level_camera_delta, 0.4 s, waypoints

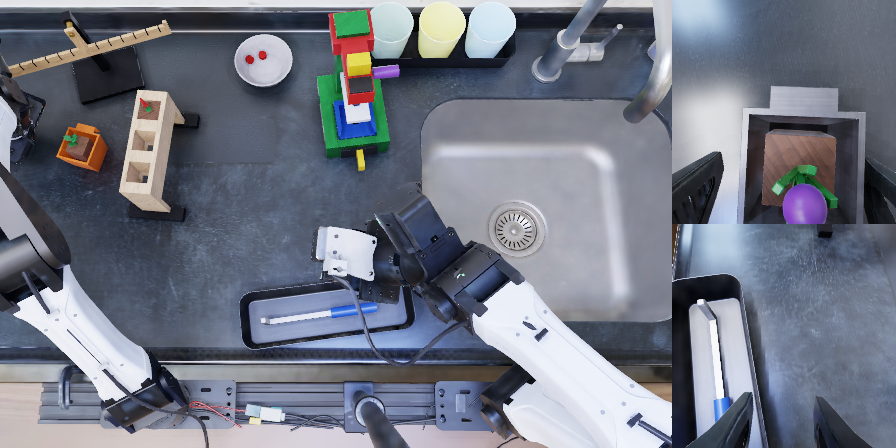R 3 763 135, -64 76 13, 12 -7 99, 36. L -536 849 358, -48 87 11, 25 1 97, 79. Camera 885, 0 97 24, 100 0 0

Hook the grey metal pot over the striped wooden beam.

R465461547507522525520 L499496504502501500501
